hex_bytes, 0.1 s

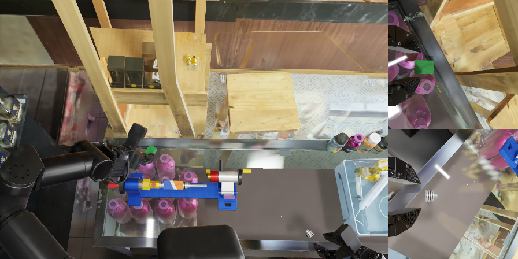R 471 1283 114, -30 88 36, 78 0 63, 43. L -165 1281 438, 24 88 42, 86 0 -51, 45. Camera 1342, 2 92 39, 100 -2 0

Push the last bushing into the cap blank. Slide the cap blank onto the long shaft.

80E8038747FA80480793D8097FF8708008008008EC
